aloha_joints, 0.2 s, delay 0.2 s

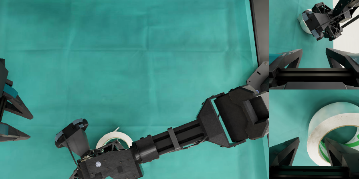R joints 19 54 -45 0 82 71, -200 70 34, 0 -2 -100, 63 -78 1, 44. L joints -25 -46 55 -1 36 -35, -107 220 214, -28 -64 -71, -91 -6 41, 45. Camera -151 1 780, 21 -3 -98, -1 -100 3
[-0.428, -0.799, 0.960, -0.026, 0.632, -0.611, 0.69, 0.339, 0.943, -0.787, 0.005, 1.429, 1.246, 0.68]

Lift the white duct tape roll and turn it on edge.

[-0.428, -0.799, 0.960, -0.026, 0.632, -0.611, 0.70, 0.339, 0.933, -0.799, 0.005, 1.447, 1.246, 0.70]
